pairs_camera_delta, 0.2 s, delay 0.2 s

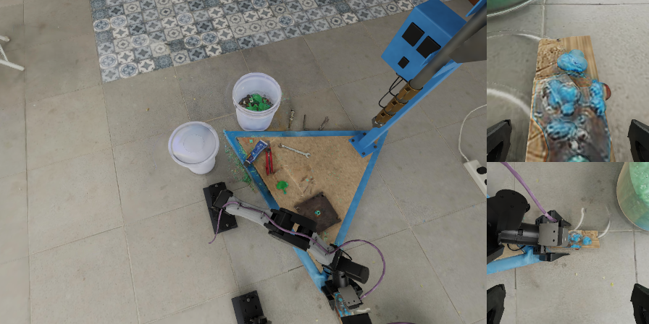R 322 456 623, 47 19 86, 28 90 -35, 90. L 384 547 928, 17 97 19, -97 19 -13, 83. Camera 1054, 0 -37 -93

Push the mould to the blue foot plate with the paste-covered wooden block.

R: position x=+0 y=+0 z=+0 | L: position x=+5 y=+4 z=+7 rotation rx=+1.4 ry=+1.2 rz=-0.9 grip=+1
